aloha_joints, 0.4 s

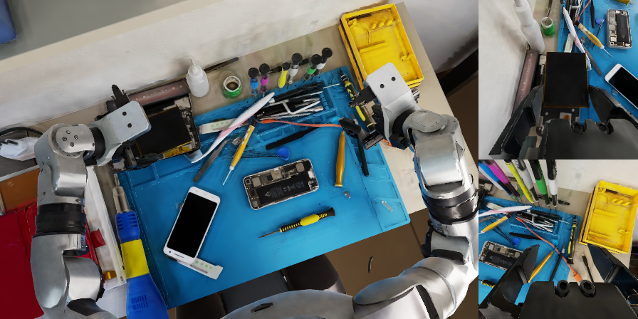R joints -16 -47 -18 -22 20 89 38, 275 -265 90, 55 18 -82, 26 -96 -4, 78. L joints -63 38 -42 42 -12 11 -73, 348 79 61, 4 -64 -77, -100 -7 1, 67. Camera 131 -5 867, 16 -6 -99, -32 -95 0
[-1.091, 0.668, -0.735, 0.729, -0.218, 0.190, -1.275, 0.82, -0.283, -0.825, -0.322, -0.386, 0.351, 1.547, 0.670, 0.96]

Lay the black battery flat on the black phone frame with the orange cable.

[-1.100, 0.638, -0.739, 0.815, -0.200, 0.119, -1.276, 0.68, -0.297, -0.815, -0.309, -0.309, 0.430, 1.528, 0.522, 0.96]
